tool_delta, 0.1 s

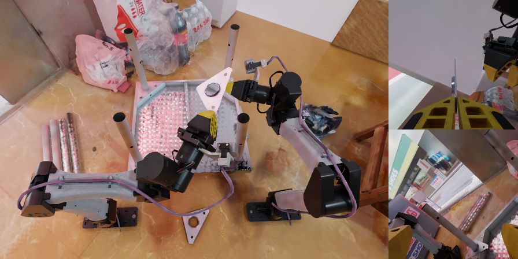R 100 517 468, -98 -8 21, 9 73 68, 88. L 42 433 298, 46 -29 84, 39 92 11, 2. Camera 900, 0 86 51, 100 0 0

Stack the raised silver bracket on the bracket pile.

R531416501509515493506 L480412495527507481498
